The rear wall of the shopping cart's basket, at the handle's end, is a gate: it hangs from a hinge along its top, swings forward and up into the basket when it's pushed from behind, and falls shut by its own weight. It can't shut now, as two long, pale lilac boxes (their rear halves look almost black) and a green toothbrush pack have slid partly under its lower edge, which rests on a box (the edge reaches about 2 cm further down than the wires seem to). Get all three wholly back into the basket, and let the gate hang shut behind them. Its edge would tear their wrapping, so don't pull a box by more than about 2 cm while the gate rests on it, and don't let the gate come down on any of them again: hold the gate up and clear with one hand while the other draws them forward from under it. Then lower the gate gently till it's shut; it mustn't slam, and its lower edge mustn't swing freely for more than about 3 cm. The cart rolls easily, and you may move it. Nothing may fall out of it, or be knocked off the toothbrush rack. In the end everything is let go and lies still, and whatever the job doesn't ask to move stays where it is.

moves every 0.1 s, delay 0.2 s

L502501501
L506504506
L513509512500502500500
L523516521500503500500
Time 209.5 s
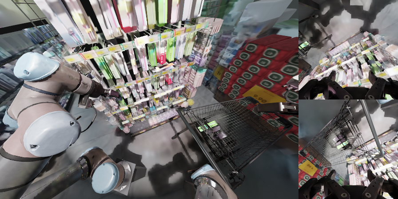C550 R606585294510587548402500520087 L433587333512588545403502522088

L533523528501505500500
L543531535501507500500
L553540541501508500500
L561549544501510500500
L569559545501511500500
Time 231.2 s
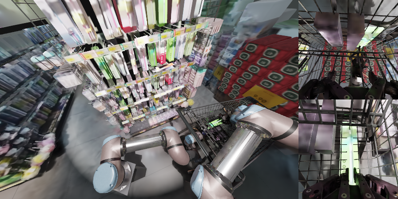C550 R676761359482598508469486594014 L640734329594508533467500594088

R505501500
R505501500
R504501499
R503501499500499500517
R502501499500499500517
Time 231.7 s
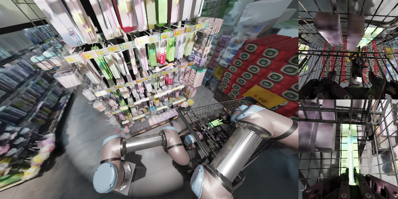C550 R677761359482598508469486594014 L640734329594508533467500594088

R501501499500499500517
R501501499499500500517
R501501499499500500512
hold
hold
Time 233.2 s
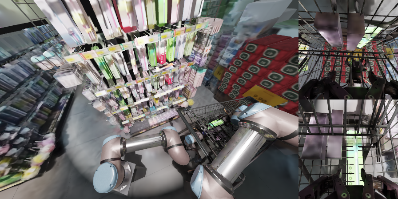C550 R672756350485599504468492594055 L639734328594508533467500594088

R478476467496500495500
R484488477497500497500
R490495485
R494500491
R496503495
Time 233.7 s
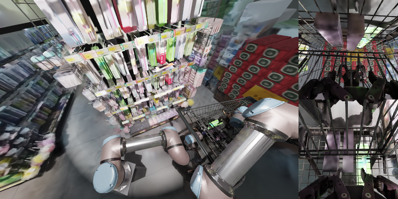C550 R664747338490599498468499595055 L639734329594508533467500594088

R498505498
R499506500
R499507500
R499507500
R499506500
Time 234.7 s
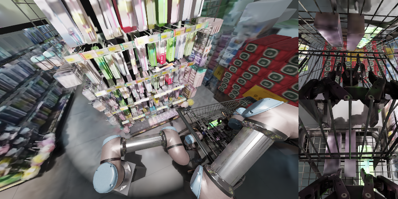C550 R662749336491600497468500595055 L639734329594508533467500594088

R500504501
R500504501
R500504500
R500504500
R500504500
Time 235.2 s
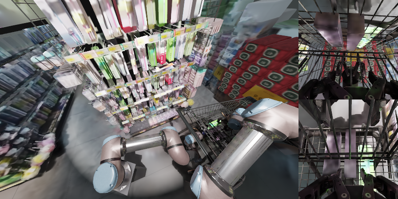C550 R662751336491600497468500595055 L639734329594508533467500594088

R500504500
R500503500
R500502501
hold
hold
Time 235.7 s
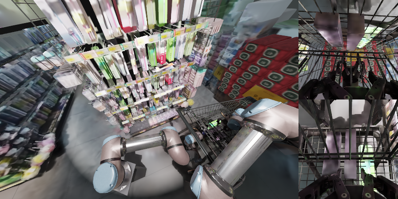C550 R662752336491600497468500595055 L639734329594508533467500594088

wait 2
R499506500
R499512500
R498517499
R498521499
R497520499
R498517500
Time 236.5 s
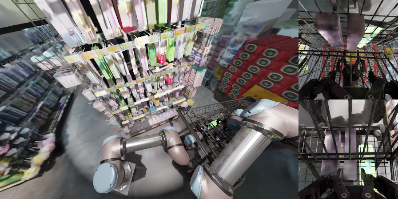C550 R662754336491600497468500595055 L639734329594508533467500594088

R498512500
R499508500500500499460
R499505500500500499460
R500503500500500499460
R500501499
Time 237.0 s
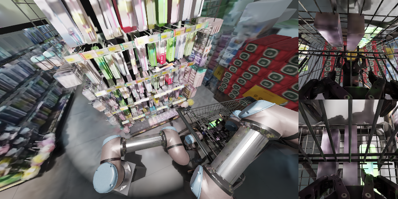C550 R661759336491600497468500595055 L639734328594508533467500594088

R499500499500500500460
R499500498500500501466
R502497500500500501466
R505493502500500501466
R510492506
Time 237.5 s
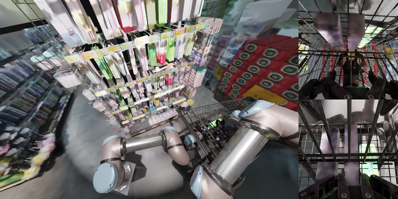C550 R661759337492600498468500595033 L639734328594508533467500594088

R515492510
R519491513
R520492514
R520494514
R518496512
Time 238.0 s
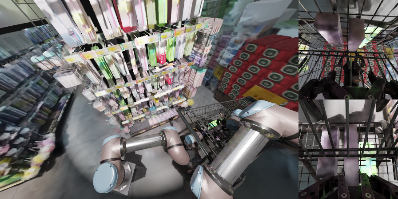C550 R664758339491600497468500595033 L639734328594508533467500594088

R518497512
R518496512
R519496513
R520496513
R519496513500499500490
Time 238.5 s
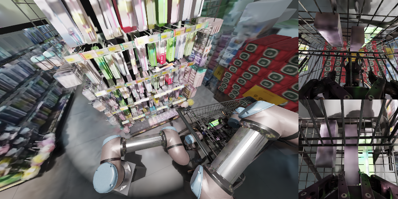C550 R670756343491600498468500595033 L639734328594508533467500594088

R519497512
R514497509
R513498508
R512498507
R512498507
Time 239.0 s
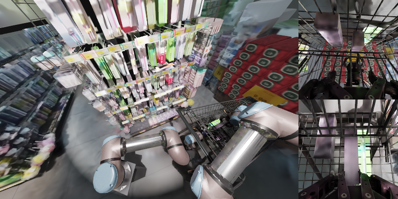C550 R675755346492600498467499594033 L639734328594508533467500594088

R512498507
R511497507
R510498506
R510498506
R509498505
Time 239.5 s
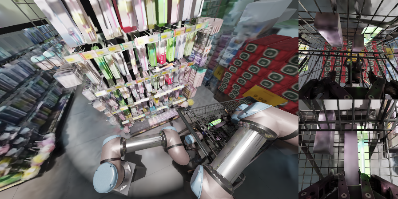C550 R679755349492600498467499594033 L639734328594508533467500594088

R508498504
R507498504
R507498503
R506499503
R506499503
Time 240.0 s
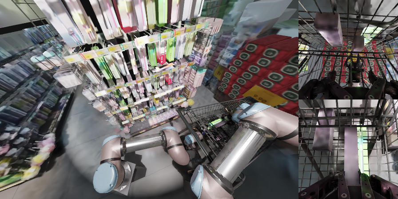C550 R681754351492600498467499594033 L639734328594508533467500594088

R505499502
R505499502
R503499501
R503500501
R503500501
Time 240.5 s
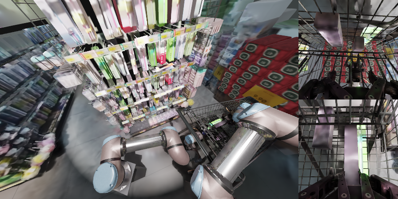C550 R682754352492600498467499594033 L639734328594508533467500594088

R503501501
R504501501
R504501501
R504501501
R504501501
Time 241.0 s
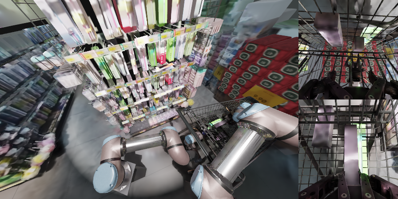C550 R683754352492600498467499594033 L639734328594508533467500594088

R503501501
R502501501500500500516
R502502500500500500516
R501501500500500500516
R501501499500500500516
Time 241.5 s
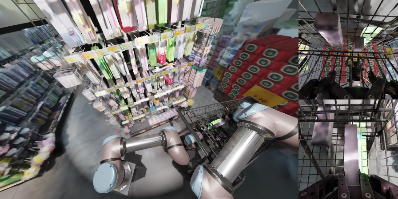C550 R684755353492600498467499594033 L639734328594508533467500594088

R501500499500500500514
hold
hold
hold
hold
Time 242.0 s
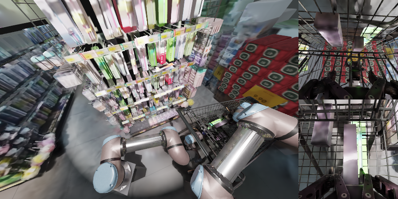C550 R684755353492600498467499594049 L639734328594508533467500594088

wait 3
R501483501
R502466502
R498458491497500500525
R493455481495501500525
R490468476494501500525
R488481474494501500525
R488492476494501499512
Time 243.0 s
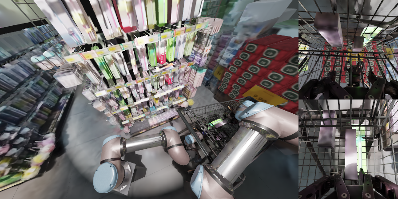C550 R684747351491600496467501594056 L639734328594508533467500594088

R488500477494501499500
R489504478495501499500
R489505480495501499500
R489506480495501500500
R489506481495501500500
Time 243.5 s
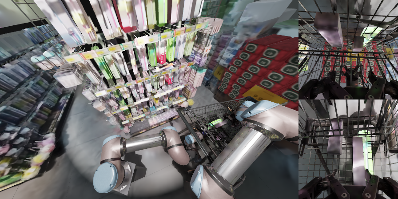C550 R680745343492599489468507594074 L639734328594508533467500594088

R489506481496501500500
R489507481496501499500
R489507481496501499500
R490507481496501499500
R489507481495500499500
